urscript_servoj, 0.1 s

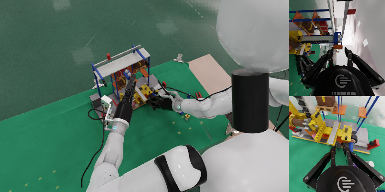R joints 72 -77 -107 69 -16 43 10, 557 2 46, 72 28 -64, 37 -93 1, 28. L joints -40 53 53 -61 -23 43 -18, 547 92 289, 80 -60 -1, 0 -2 100, 46. Camera -133 351 1196, 52 -24 -82, -42 -91 0
servoj([1.2495, -1.3494, -1.8757, 1.2048, -0.2711, 0.7558, 0.1756]) # right
rq_move(182) # right
servoj([-0.7036, 0.9170, 0.9198, -1.0705, -0.4012, 0.7550, -0.3074]) # left
rq_move(137) # left

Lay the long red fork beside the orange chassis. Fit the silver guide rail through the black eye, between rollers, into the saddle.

servoj([1.2506, -1.3475, -1.8755, 1.2138, -0.2684, 0.7600, 0.1749]) # right
rq_move(181) # right
servoj([-0.6999, 0.9104, 0.9189, -1.0723, -0.4020, 0.7538, -0.3073]) # left
rq_move(136) # left
